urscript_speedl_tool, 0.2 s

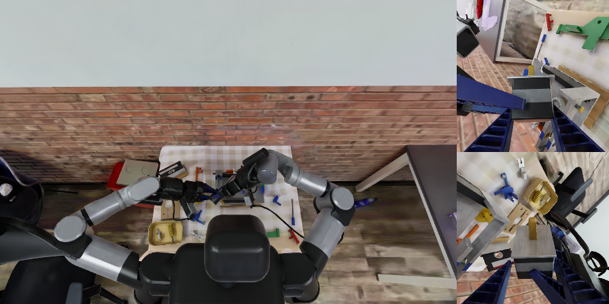R -47 958 280, -62 76 -19, -45 -54 -71, 58. L -60 967 275, 85 52 -4, -50 81 -30, 42. Camera 1296, 0 89 45, 100 0 0

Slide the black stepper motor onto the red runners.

speedl(in_tool([-0.001, 0.001, 0.012, 0.00, 0.00, 0.00]), a=5) # right
rq_move(109) # right
speedl(in_tool([0.000, 0.000, 0.000, 0.00, 0.00, 0.00]), a=5) # left
rq_move(181) # left
